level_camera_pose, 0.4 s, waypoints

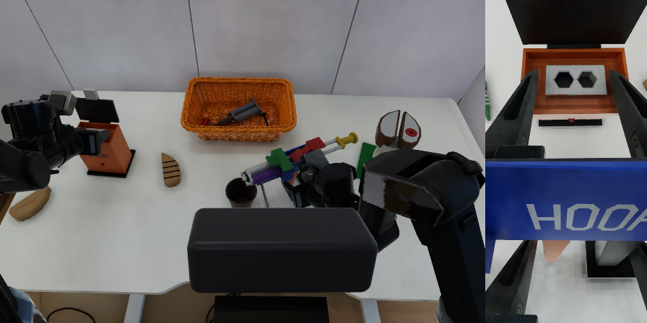R 134 651 437, -33 47 82, 91 -7 40, 75. L -342 560 496, 9 54 83, 99 0 -11, 63. Camera 694, 0 80 59, 100 0 0
R534663359467547582591493540075 L415640374509554583599500489063

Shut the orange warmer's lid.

L415633373509554584599500489060
